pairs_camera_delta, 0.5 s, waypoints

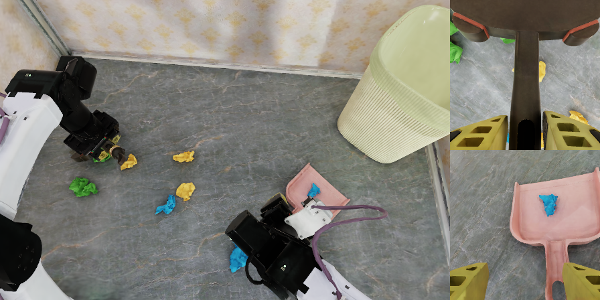R 150 137 655, 36 -34 87, 67 74 1, 52. L -276 -4 692, 6 38 92, 57 -77 28, 23. Camera 757, 0 -39 -92

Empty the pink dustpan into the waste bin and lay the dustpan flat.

R: position x=+21 y=+14 z=-1 rotation rx=-1.5 ry=+6.3 rz=-1.7 grip=+1 | L: position x=+7 y=+3 z=+0 rotation rx=-0.3 ry=+3.1 rz=-0.4 grip=-23
